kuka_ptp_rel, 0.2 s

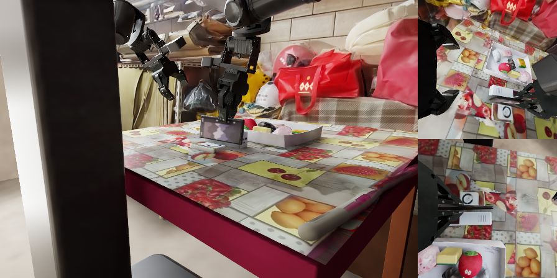R joints -53 -31 92 -111 -37 71 23, 280 -46 89, -12 17 -98, 99 -1 -13, 14. L joints 22 52 -29 -138 -26 51 -31, 315 188 151, 50 -27 -82, -86 -25 -44, 96. Camera -368 -541 203, 74 64 -21, 66 -75 0

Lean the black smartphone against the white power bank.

R: PTP_REL {A1 -0.25, A2 0.28, A3 1.06, A4 0.91, A5 -1.05, A6 -1.18, A7 -1.30}
R: GRIP(0.1)
L: GRIP(96.5)
